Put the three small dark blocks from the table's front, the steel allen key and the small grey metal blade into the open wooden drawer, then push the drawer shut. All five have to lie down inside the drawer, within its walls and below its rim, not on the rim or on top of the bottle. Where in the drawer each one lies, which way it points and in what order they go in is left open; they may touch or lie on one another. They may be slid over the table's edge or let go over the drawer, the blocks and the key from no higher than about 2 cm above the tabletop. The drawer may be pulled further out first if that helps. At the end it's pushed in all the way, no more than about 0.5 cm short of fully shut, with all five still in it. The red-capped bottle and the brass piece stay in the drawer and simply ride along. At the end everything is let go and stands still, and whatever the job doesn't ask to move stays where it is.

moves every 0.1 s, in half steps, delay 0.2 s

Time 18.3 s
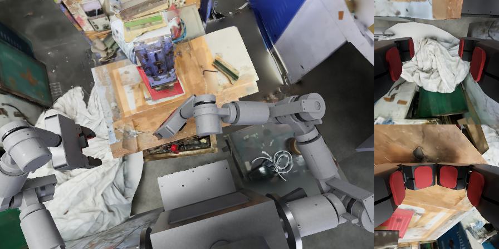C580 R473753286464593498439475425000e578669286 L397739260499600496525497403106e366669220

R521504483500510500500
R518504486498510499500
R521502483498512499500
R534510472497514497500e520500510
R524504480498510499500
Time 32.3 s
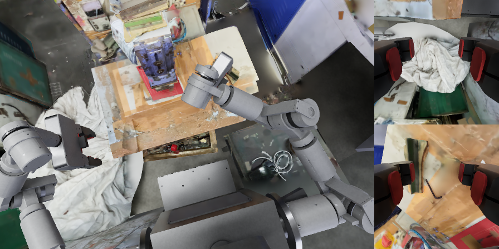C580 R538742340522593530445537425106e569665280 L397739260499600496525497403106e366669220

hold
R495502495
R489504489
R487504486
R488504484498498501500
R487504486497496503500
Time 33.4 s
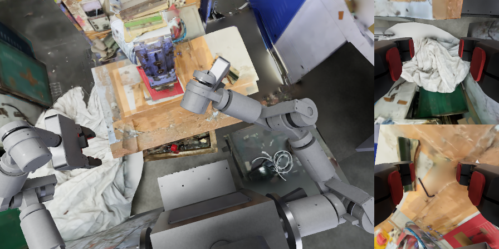C580 R534743335521593530447536423104e569667279 L397739260499600496525497403106e366669220

R462502455500482500500
R461502450498480501500
R463500445500480500500
R465500443503480497500e497492497
R464500441502480499500e500484500
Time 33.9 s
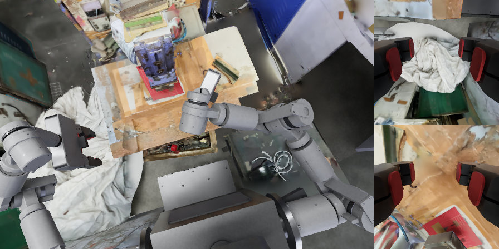C580 R523743323515593534461537416105e567669278 L397739260499600496525497403106e366669220

R466500441500480500500
R470502440500480500500
R473500439500478500500
R477502440496480501500e505476505
R477506438491480502500e511464511
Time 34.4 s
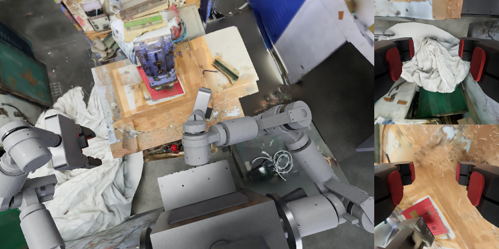C580 R515743308509592538478539411104e566668277 L397739260499600496525497403106e366669220

R483504448490482499500
R488504461492486500500
R491502473496490501500
R495502480498494501500e512468509
R496502482498494499500e514460510
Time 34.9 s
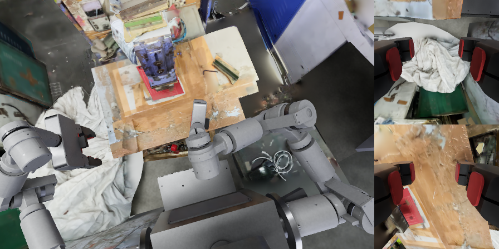C580 R511743296503595532490532406103e567664278 L397739260499600496525497403106e366669220

R496500482
R496502482500496500500
R496502482
R498502483e502482501
R499502481e502478501
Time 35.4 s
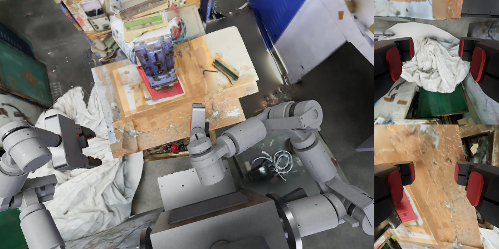C580 R510743292502595532494532406102e568659279 L397739260499600496525497403106e366669220

R499500481
R499500481
R499502481
R498502483
R500500492
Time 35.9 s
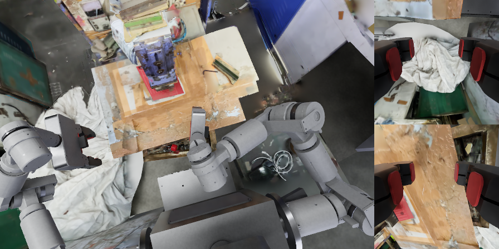C580 R510743288502595532494532405104e567657278 L397739260499600496525497403106e366669220

Re504490501
Re504490501
hold
hold
hold
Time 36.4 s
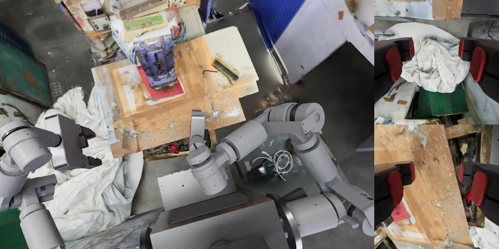C580 R509744285502595531495531405106e567656277 L397739260499600496525497403106e366669220

R500484500
R500468500
R505472526
R511482551502502499500
R520488582506504500500
R522492605508504500500
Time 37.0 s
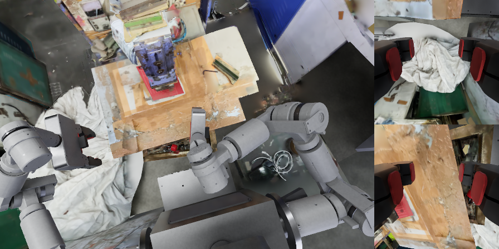C580 R511739290503595532494532405106e569653279 L397739260499600496525497403106e366669220

R526494621508506500500
R526494619509504498500
R528494621509504498500e520524518
R527494623508506500500e517532515
R528494621510506501500
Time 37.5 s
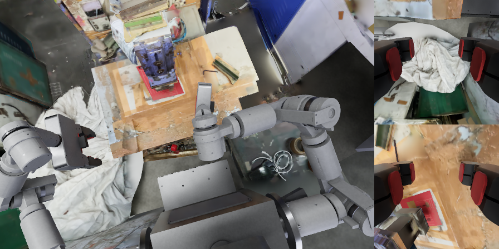C580 R516737318505592539492539408106e576653283 L397739260499600496525497403106e366669220

R527494623511506499500
R524494610509506498500e496530501
R525494602506506500500
R514498572
R508498546504500501500
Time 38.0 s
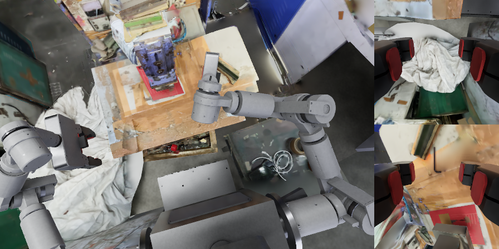C580 R524735351508589546487546412106e578660286 L397739260499600496525497403106e366669220

R505500522
R499500504e491512495
Re489510493
hold
hold
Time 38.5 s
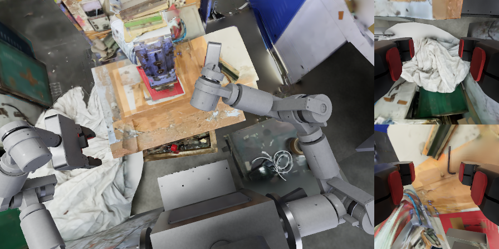C580 R525735358508588548486548414106e577662286 L397739260499600496525497403106e366669220

hold
hold
hold
R502500517502500499500
R504502532504498499500
R505502559509496498500
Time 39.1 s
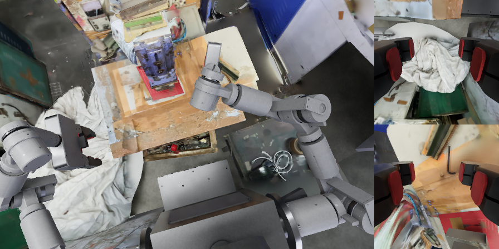C580 R525735358508588547486548413106e577663285 L397739260499600496525497403106e366669220

R504502578513496497500e491528494
R505504568511496499500e489532493
R503506551508496500500
R502514523
R500520506
